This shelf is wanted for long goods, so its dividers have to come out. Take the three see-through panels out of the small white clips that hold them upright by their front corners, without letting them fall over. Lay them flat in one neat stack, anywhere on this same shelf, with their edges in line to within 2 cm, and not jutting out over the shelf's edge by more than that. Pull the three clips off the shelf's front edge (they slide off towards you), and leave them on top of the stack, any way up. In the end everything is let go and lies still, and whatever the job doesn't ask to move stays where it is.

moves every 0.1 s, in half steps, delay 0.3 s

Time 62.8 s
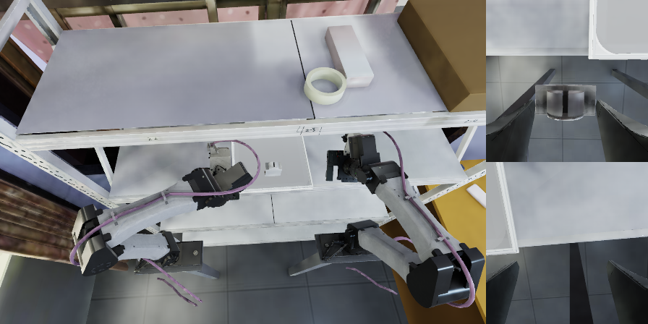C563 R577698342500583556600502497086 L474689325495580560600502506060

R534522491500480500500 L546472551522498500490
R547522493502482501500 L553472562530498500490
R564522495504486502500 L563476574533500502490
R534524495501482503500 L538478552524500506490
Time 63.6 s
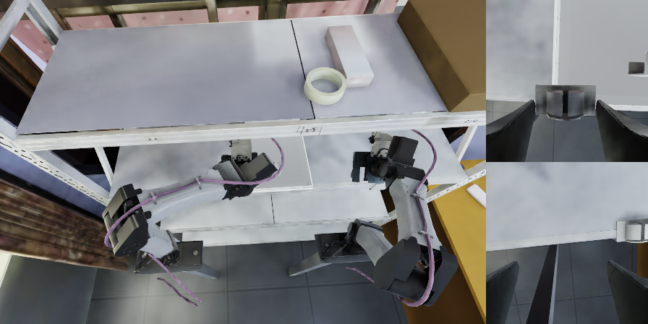C563 R600700342505581558600497496086 L489690341493567574600502508060

R527526496508478506500 L507514531493504505490
R538522500514480507500 L504518522483504502490
R551524497516482508500 L509522525479502498490
R553526498520482508500 L516518522480504494490
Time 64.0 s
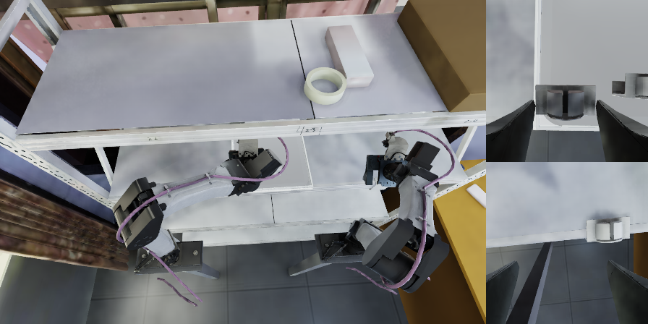C563 R611702340505580559600496496086 L494693348495565576600500506060

R551520506526480507500 L518514516481504492490
R539512511524480506500 L519506512486506493490
R512518524520480504500 L519502510489504494490
R500518538518482500500 L518498509492504494490
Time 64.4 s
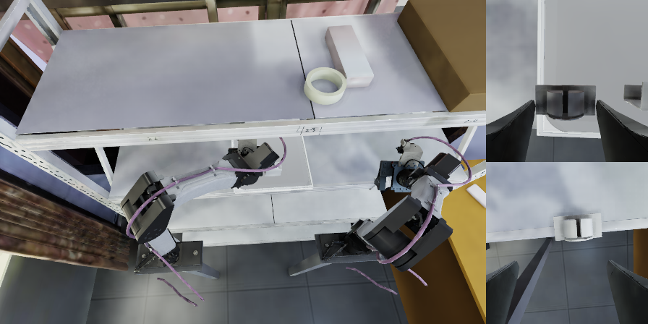C563 R624708337503577564600499496086 L492700351493573568600503507060

R488518532512488502500 L518498509494504495490
R475528521506490510500 L514496507496504495490
R469534516503492511500 L515496506496504495490
R467540512502494513500 L515496506
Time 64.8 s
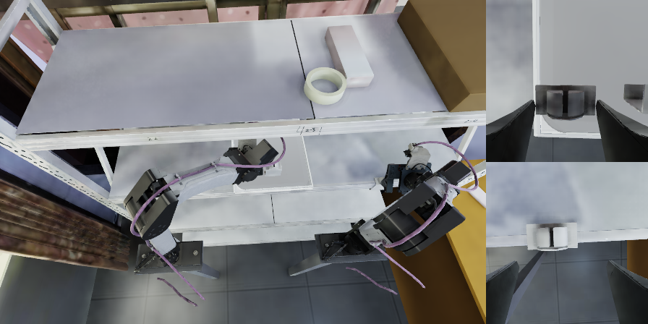C563 R630710340503573569600496500086 L493701351494575566600502507060

R464534508502494514500 L515496506
R468532506502496514500 L515496506
R469530507502496513500 L512496504
R469532507502496513500 L508496502
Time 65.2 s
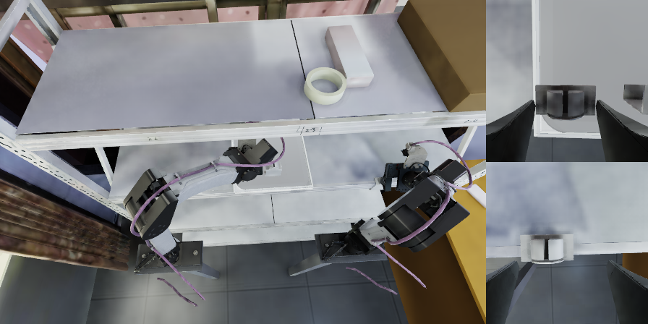C563 R630713343502572569600495502086 L493701352495576565600501506060

R466532505500496513500 L504496502
R467532503500496513500 L501496503
R468526501500496513500 L499496502
R470522498500496513500 L499496502
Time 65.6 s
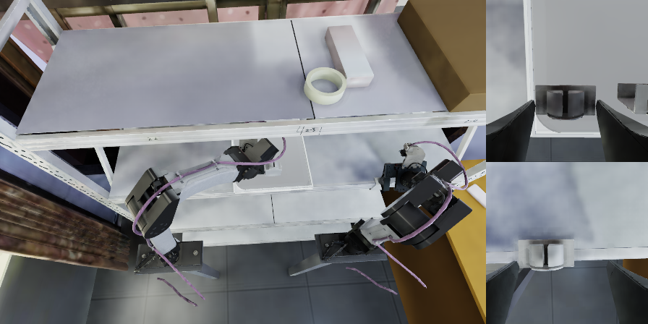C563 R630715344502571570600495502086 L494701352497577564600500505060

R470520498501496512500 L499496502
R471518499501496512500 L499496502
R470518498501496512500 L499496502
R470518498501496512500
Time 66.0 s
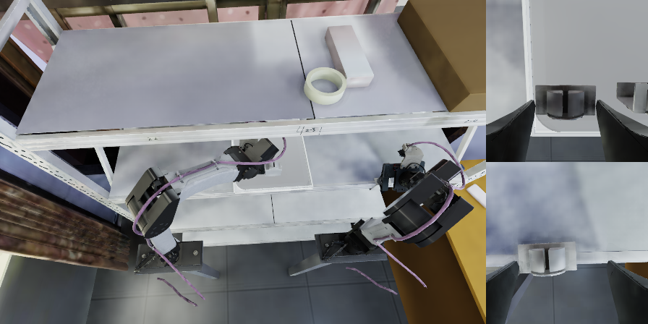C563 R630716344501572570600496503086 L495701352497577564600500505060

R472516497499498511500
R481508501501498507500
R493500505
R496498503
hold
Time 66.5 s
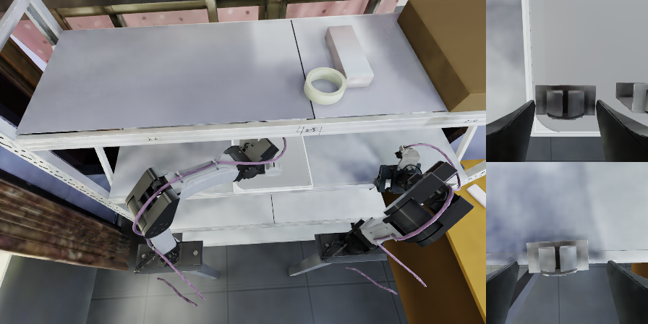C563 R627718344498572569600500503086 L495701352497577564600500505060

hold
hold
hold
R502500501500500500460 L500500500502500501523
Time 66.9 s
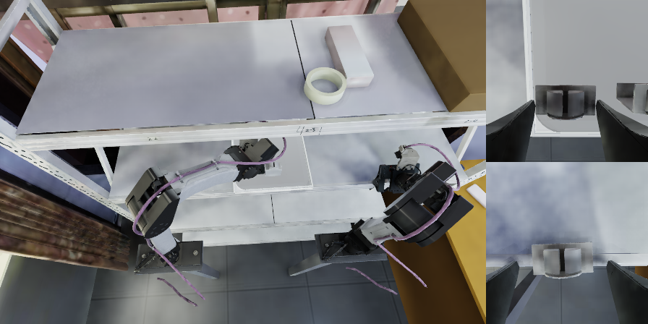C563 R626718344496572570600501504086 L495701352497577564600500505060

R502500501500500500460 L500500500500500500523
R502500501501500498460 L500500500500500500520
R502500501500500500460
R500500500500500500460
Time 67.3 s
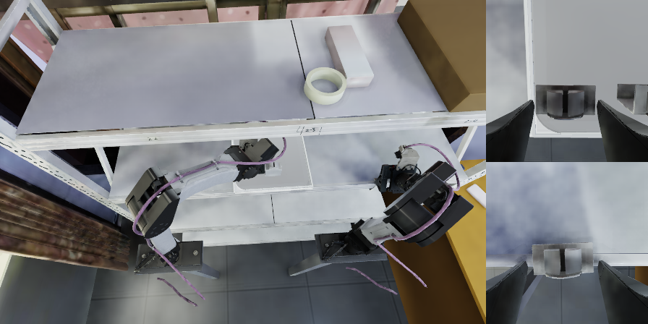C563 R626718344496571570600501504060 L494701352496577564600501505081

R500500500500500500460
hold
R501500494496500500490 L502490488504500500505
R500500487491500500490 L501480476509500500505
